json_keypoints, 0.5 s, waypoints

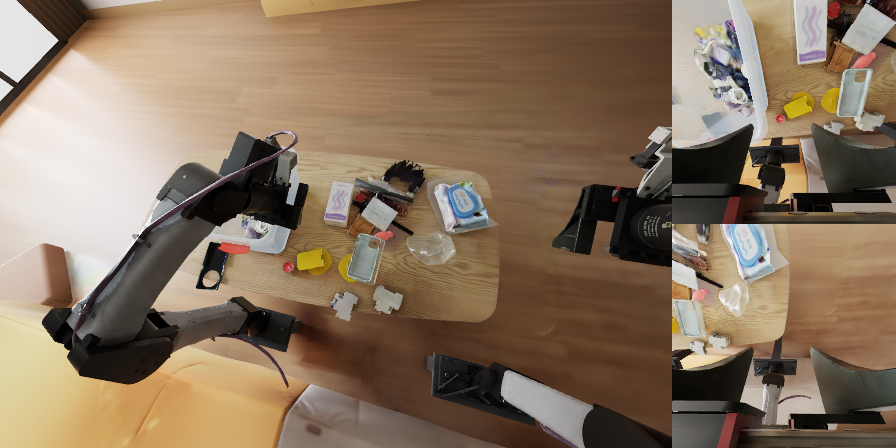R 272 -350 315, 46 1 -89, 1 -100 -1, 87. L 261 238 242, 47 -1 -88, -10 -99 -4, 87. Camera 54 -2 728, 38 19 -90, 23 -97 -11
{"right": {"points": [217.0, -351.6, 421.6, 271.2, -296.8, 315.1, 272.5, -403.8, 314.5]}, "left": {"points": [204.8, 239.2, 347.4, 256.3, 184.8, 239.5, 266.7, 291.2, 243.8]}}

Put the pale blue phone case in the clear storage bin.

{"left": {"points": [182.2, 63.9, 236.1, 243.7, 17.7, 129.6, 251.2, 123.8, 141.6]}}
